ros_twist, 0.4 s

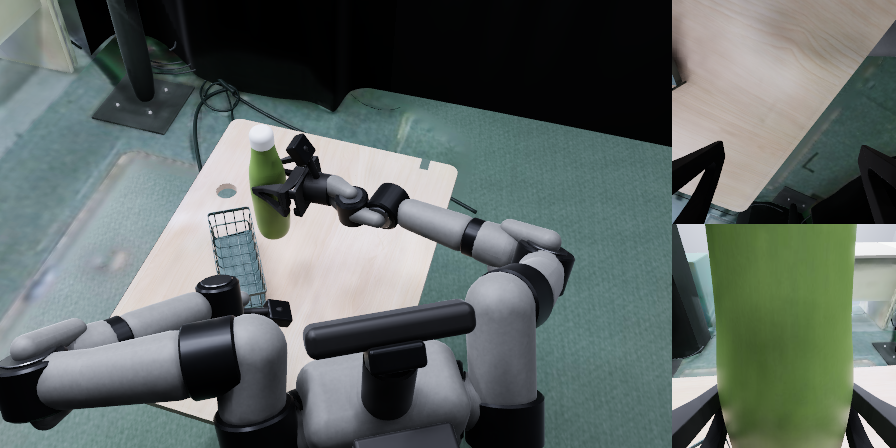R 563 83 300, 54 83 -16, 84 -55 0, 67. L 295 189 161, -1 1 -100, -100 -2 1, 89. Camera -394 130 1285, 64 -12 -76, -18 -98 0

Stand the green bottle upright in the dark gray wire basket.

right_twist: {linear: {x: 0.003, y: 0.134, z: -0.011}, angular: {x: 0.00, y: 0.00, z: 0.09}}
right_gripper: {position: 0.027}
left_twist: {linear: {x: 0.000, y: 0.000, z: 0.000}, angular: {x: 0.00, y: 0.00, z: 0.00}}
left_gripper: {position: 0.089}
